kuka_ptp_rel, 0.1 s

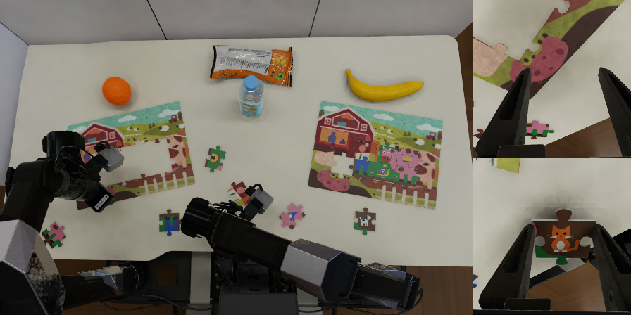R joints 68 133 -119 77 1 110, 129 37 31, 0 0 -100, -64 -77 0, 49. L joints 7 97 -67 62 0 47, 214 359 64, -1 0 -100, -64 -77 1, 59. Camera 147 -2 849, 19 5 -98, 1 -100 -5

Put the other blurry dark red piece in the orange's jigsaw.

R: PTP_REL {A1 -1.00, A2 -1.36, A3 2.56, A4 -1.10, A5 -0.01, A6 -3.01}
R: GRIP(43.2)
L: PTP_REL {A1 1.71, A2 -0.09, A3 0.25, A4 -0.09, A5 0.00, A6 1.01}
L: GRIP(58.7)
